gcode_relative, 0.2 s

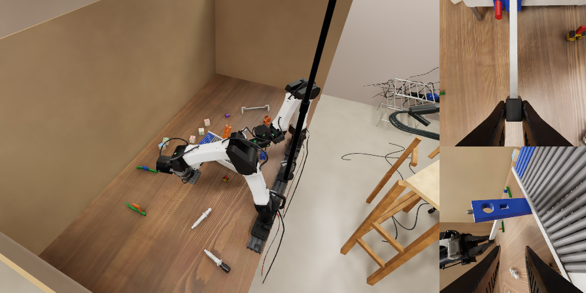R 273 34 120, 81 49 -31, -18 -31 -94, 29. L 368 248 121, 13 -50 -86, -98 6 -18, 16. Camera -65 832 1046, 31 -62 -72, -90 -44 0

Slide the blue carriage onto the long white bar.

T1 G91 G1 X0.0 Y0.0 Z0.0 A0.0 B0.0 C0.0 S28.7
T2 G91 G1 X0.6 Y-2.4 Z-1.6 A0.2 B0.4 C0.1 S0.0
